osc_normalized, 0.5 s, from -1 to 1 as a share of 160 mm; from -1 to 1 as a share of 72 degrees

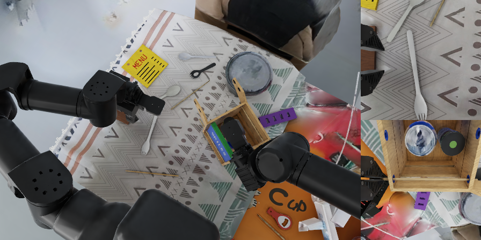R 381 -177 158, 42 -27 -87, 74 -46 50, 4. L 299 274 55, 0 0 -100, -100 -7 -1, 34. Camera 164 18 1035, 19 11 -98, 49 -87 0

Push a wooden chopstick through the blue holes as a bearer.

[-0.004, 0.001, 0.002, 0.000, 0.001, -0.006, 0.65, 0.000, 0.000, 0.000, 0.000, 0.000, 0.000, 0.34]
